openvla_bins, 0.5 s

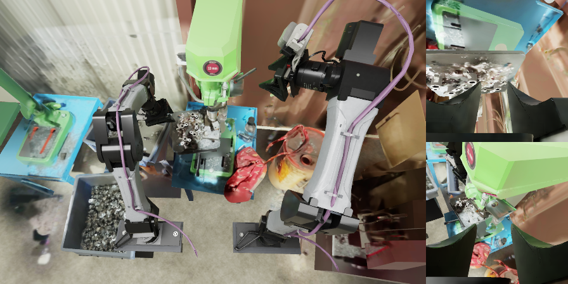R 137 -166 554, -78 -34 52, 47 -87 14, 52. L -179 -106 936, 15 31 94, -26 -91 34, 39. Camera 831, 0 -48 -88

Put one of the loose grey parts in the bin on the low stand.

128 128 128 128 128 128 152 150 131 121 124 125 120 116
